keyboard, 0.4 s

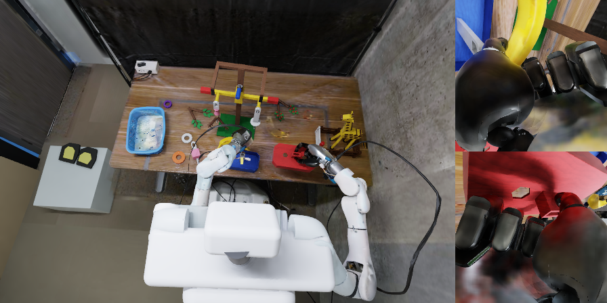R 318 1034 384, -65 75 11, -19 -1 -98, 18, tips -25 -147 237, -25 -174 238, -7 -144 142, 13 -145 137, 32 -150 128. L 63 1082 462, -18 94 28, 56 -14 82, 23, tips -31 153 230, -34 187 232, -12 152 144, 5 158 133, 24 163 123. Camera 1254, 0 93 36, 100 0 0

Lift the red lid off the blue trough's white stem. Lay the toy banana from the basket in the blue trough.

R> x18 L> d50 f14 s21 k3 e10 j2 x23
